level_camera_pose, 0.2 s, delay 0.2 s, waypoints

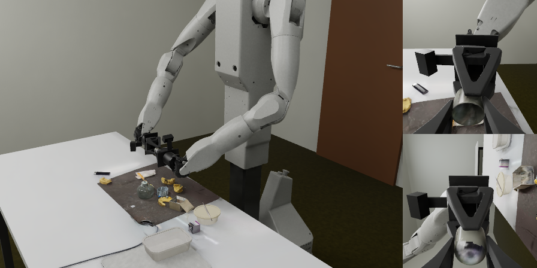R -195 730 1787, 46 1 -89, -1 100 1, 32. L -190 730 1771, -53 0 85, 85 0 53, 30. Base. Head 0 57. Camera 901, 0 34 94, 100 0 0
R451682697546501411499600501032 L453682693447500585585500553030 B500500500 E500500

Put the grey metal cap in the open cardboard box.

R452681696546500411500600499046 L453683692446500584584501554018 B500501500 E500501
